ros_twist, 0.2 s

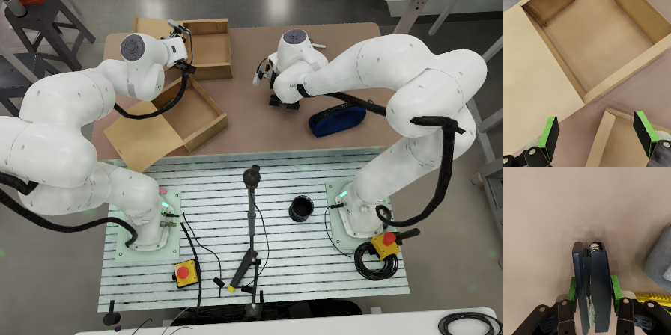R 372 -137 27, 0 0 -100, 97 -24 0, 38. L 484 241 141, 52 -19 -83, -50 -86 -11, 83. Camera -295 28 1081, 35 -2 -94, -6 -100 0

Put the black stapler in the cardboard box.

right_twist: {linear: {x: -0.006, y: 0.050, z: 0.185}, angular: {x: 0.00, y: 0.00, z: 0.00}}
right_gripper: {position: 0.000}
left_twist: {linear: {x: 0.000, y: 0.000, z: 0.000}, angular: {x: 0.00, y: 0.00, z: 0.00}}
left_gripper: {position: 0.083}
